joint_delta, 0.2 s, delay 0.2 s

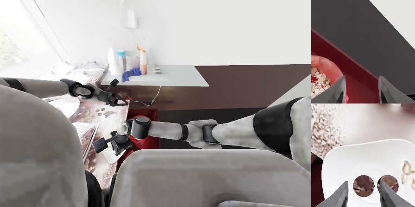R joints -23 1 -81 -112 -35 51 -75, 213 249 25, -35 40 -85, 76 65 0, 33. L joints -71 69 -86 -84 76 14 -74, 426 222 144, -1 -91 -42, -71 -29 64, 36. Torso joints 694. Base. Camera 64 58 513, 70 0 -71, 0 -100 0

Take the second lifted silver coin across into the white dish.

R481501501475498528483502 L500500500500500500500501 B500500500
